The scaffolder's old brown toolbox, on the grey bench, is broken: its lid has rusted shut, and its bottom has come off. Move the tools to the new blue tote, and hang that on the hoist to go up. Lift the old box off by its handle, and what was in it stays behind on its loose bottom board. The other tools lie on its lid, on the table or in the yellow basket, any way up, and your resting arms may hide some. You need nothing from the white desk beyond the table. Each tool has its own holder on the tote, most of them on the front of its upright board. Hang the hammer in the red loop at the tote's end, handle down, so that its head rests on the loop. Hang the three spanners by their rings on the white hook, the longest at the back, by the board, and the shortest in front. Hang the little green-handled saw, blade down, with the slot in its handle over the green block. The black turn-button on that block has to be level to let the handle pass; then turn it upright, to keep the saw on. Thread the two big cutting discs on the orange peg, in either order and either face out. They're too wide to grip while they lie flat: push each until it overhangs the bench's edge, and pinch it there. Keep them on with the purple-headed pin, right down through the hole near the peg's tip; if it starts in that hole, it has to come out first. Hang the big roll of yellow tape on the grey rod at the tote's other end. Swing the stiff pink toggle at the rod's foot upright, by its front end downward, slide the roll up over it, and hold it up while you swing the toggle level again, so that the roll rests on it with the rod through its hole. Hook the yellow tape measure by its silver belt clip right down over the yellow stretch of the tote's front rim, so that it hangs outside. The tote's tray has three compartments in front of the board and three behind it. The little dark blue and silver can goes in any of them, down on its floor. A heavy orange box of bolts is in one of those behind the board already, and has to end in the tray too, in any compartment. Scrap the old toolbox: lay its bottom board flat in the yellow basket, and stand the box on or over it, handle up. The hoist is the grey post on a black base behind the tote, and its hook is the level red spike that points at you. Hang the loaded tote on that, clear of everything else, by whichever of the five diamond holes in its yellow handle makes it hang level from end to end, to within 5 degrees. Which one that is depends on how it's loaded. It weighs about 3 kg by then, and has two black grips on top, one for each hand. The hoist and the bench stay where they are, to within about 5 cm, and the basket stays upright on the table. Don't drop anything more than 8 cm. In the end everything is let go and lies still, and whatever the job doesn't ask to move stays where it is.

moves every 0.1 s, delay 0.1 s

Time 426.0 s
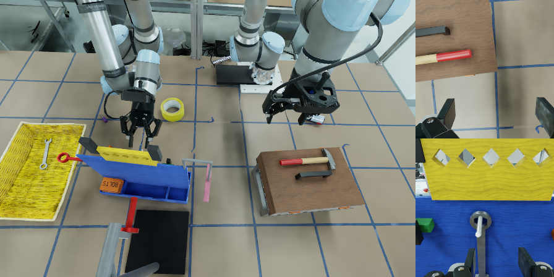C561 R450649324494544410400499506051 L563618327502599488400502504087

R463456543524493499500
R462455545525493499500
R460452547526492499500
R456444549528491499500
R465454540522493499500
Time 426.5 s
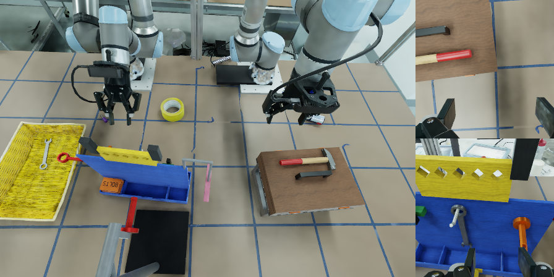C561 R437634337501567426400499498051 L563618327502599488400502504087

R464451543523493499500
R462448545524492499500
R470458535520494499500
R478469526514495500500
R488481516508497500500
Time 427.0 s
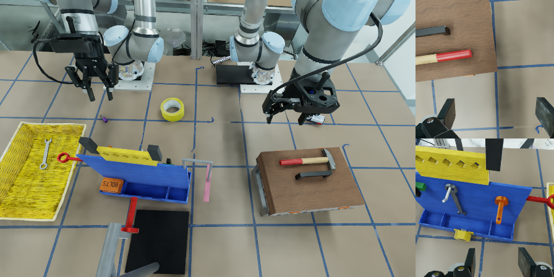C561 R426620350507583445401502490051 L563618327502599488400502504087

R494490508504499500500
R497495503
R498497501
R499498500
hold
